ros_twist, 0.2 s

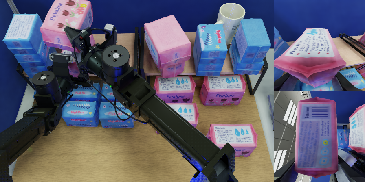R 490 230 368, 63 76 13, 8 11 -99, 69. L 536 267 192, 95 -16 -25, -16 -99 0, 68. Camera 5 -5 859, 54 8 -83, 5 -100 -6

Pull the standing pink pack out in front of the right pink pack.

right_twist: {linear: {x: 0.000, y: 0.000, z: 0.000}, angular: {x: 0.00, y: 0.00, z: 0.00}}
right_gripper: {position: 0.029}
left_twist: {linear: {x: -0.194, y: 0.029, z: 0.017}, angular: {x: 0.00, y: 0.00, z: 0.00}}
left_gripper: {position: 0.027}
